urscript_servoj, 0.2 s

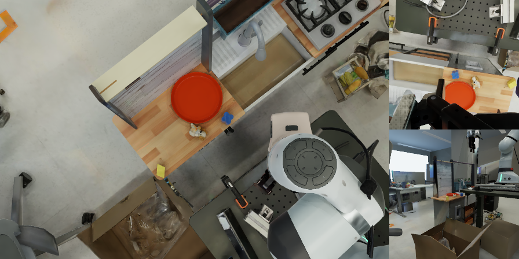R joints 4 -34 5 -141 -3 103 -4, 350 39 539, -7 -9 -99, -22 97 -7, 89. Camera 464 190 1400, 6 -4 -100, -58 -82 0
servoj([0.0659, -0.5973, 0.0792, -2.4599, -0.0495, 1.8030, -0.0692])
rq_move(0)

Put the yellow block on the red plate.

servoj([0.0656, -0.5642, 0.0870, -2.4480, -0.0411, 1.8262, -0.0473])
